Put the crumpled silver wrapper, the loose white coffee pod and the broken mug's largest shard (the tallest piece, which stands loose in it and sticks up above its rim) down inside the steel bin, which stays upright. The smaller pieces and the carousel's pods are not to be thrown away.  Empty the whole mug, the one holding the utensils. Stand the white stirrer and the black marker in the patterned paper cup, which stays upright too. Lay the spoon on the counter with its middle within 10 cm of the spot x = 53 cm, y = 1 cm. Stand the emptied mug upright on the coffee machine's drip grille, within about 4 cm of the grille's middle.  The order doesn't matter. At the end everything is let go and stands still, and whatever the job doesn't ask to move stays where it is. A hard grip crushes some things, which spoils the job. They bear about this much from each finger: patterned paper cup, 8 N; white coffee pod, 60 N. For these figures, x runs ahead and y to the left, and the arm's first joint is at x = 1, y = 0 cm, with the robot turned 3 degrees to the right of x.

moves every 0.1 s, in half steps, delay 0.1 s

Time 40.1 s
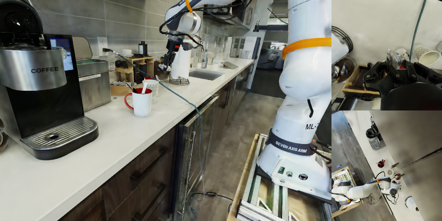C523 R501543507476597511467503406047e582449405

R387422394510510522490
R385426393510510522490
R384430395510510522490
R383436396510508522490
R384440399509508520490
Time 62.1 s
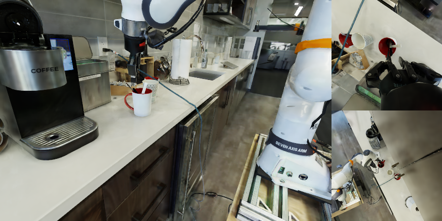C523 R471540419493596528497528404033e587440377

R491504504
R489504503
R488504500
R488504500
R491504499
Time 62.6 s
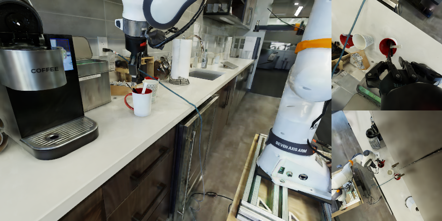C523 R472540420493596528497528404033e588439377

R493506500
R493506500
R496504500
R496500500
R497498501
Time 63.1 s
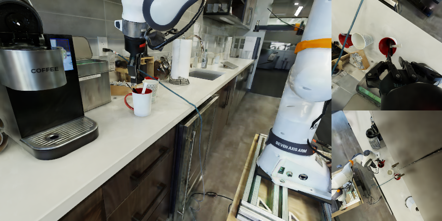C523 R471541420492596528497528404033e587440377

R497496501
R497496501
R497496501
hold
hold
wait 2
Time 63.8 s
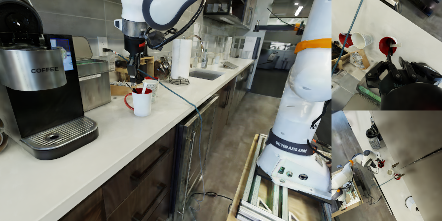C523 R470540420492596528496528404033e587440378

hold
R501510503
R500518504
R500536512
R497548517499500502500
R496558521
R497564524
R502554520498500503500
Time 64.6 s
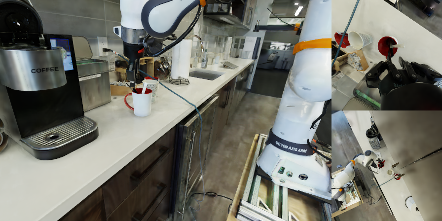C523 R470546421493596528497527404033e584441380

R505542515
R506524509
R507510507
R508502503
R508500503
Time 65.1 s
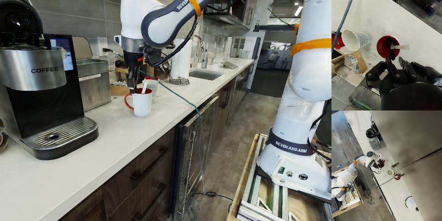C523 R469553423492596526497526404033e580442383

R510500504
R510500504
R510502504501500503467
R511500502501500503467
R510498499502500501470
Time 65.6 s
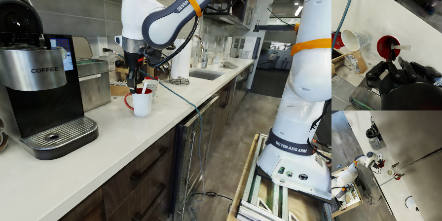C523 R469554424491596526497526403025e581442383

R508494498502500501479
R504494498502500501488
R504496498500500500491
R499484497500500500491
R496474495500500500491
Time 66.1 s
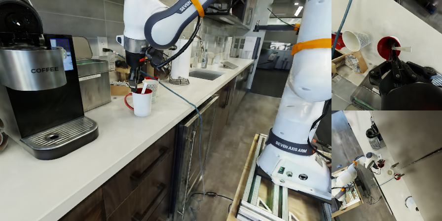C523 R470553424490596527497527404009e582442382

R492446495499500502491
R490422496495500504491
R491394499491500511491
R495374504488500516491
R500366512486498519491
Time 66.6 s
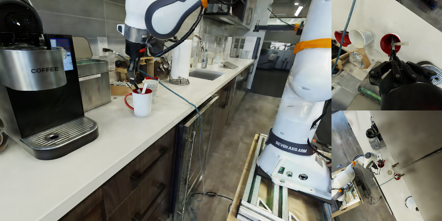C523 R468542424484595527494526404009e587440379

R505366515486498519491
R507390526489496514491
R509414534489494510491
R509446569492494505491
R509466602493494500491
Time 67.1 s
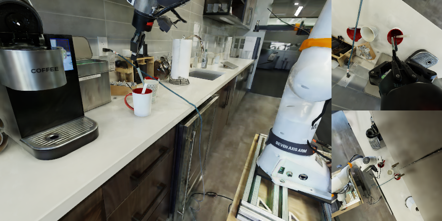C523 R469520430471593523490521403009e597437374

R509488637494494499491
R504500656494494499491
R496510646494492499491
R487516631493492500491
R476514596494492501491
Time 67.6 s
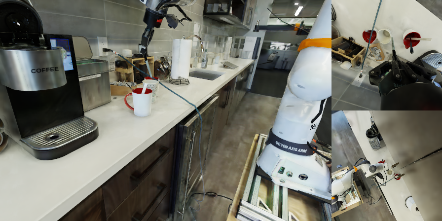C523 R476517454470593523489520403009e596438378

R470512566494492501491
R467508538494492501491
R467504519494492501491
R469504511496494500491
R473504509496494500491
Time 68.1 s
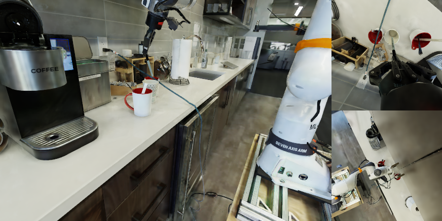C523 R476518464469593522490520402009e592439382

R474506507496494500491
R475506506496494500491
R478506505496494500491
R483504504
R492502502
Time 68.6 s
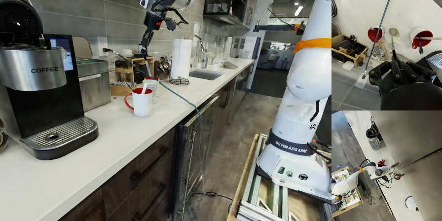C523 R473518465468593520492519402009e590440384

hold
R502496497
R505496496
R505498496
R507500497
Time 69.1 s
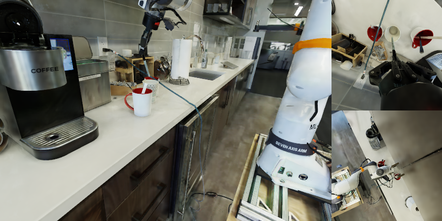C523 R472518466468593519493518402009e589440385

R507500497
R507500497
R505500496
R505500496
R505500496
R505500496
R505500496
R505500496
R504500498
hold
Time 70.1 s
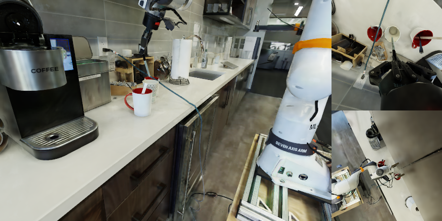C523 R472518465469593519493518402009e589440385

hold
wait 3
R501512503
R503524502
R508552505
R508572510
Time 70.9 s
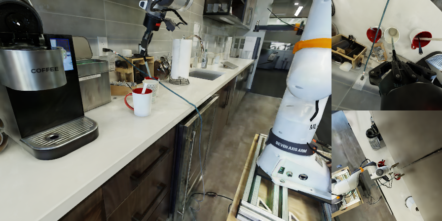C523 R473519465469593519493517402009e590440385

R506588513
R504596517
R501600517
R500600519
R499596521
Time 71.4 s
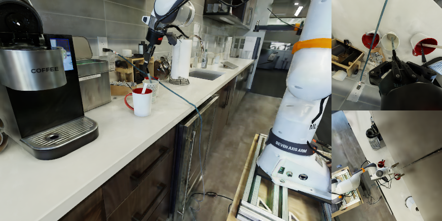C523 R477535465470594518492517402009e588441386

R499590521
R496570518
R494552517
R490530515
R488514516
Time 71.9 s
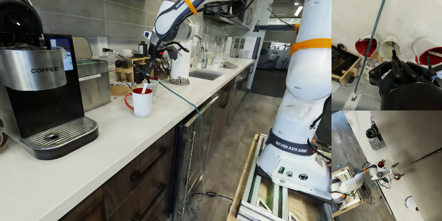C523 R479549466470594518492516402009e585442390

R486506515505498503517
R486504515505498503517
R487504513505498503517
R487506513503498502508
R492496509
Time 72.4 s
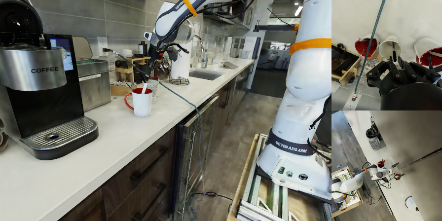C523 R478550466469593519492517402026e584443390

R497484505
R504452493502500501500
R512422484502502501500
R518410459501512503500
R527412437498522503500
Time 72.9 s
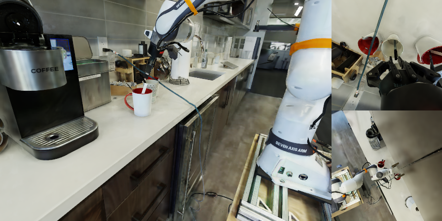C523 R478546467467592520492519402026e586442389

R536426397499538506507
R544442365497550508507
R546456335498558511510
R548462320499564516500
R549472319502568520508
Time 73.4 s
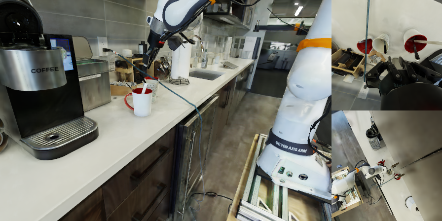C523 R479534449467591527468516407036e596438377

R551482324502570523500
R550498348505572526500
R547510371506572528500
R538522416506566528500
R529526450507558526500
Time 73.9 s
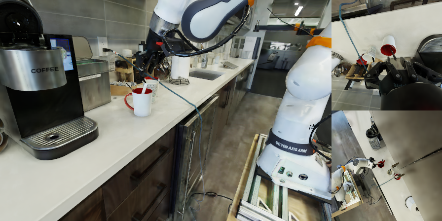C523 R483534416468587538432507427042e608438359

R521522482506544520500
R514514500507532516500
R509504508505520510500
R505496510506512506500
R505490510507508504500
